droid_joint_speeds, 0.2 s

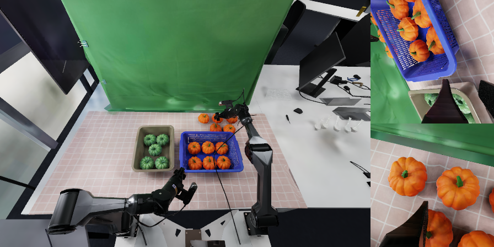R joints 2 139 -130 15 55 -18, 603 -224 89, 50 23 -84, 29 -95 -8, 97. L joints -82 70 -40 51 50 12, 169 60 148, 64 -27 -72, -60 42 -68, 42. Camera -68 57 852, 62 -3 -78, -1 -100 3

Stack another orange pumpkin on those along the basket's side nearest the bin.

[0.04, 0.14, -0.16, -0.08, -0.03, 0.02, 0.02, 0.07, 0.06, 0.10, 0.19, -0.17, 0.00, 0.58]
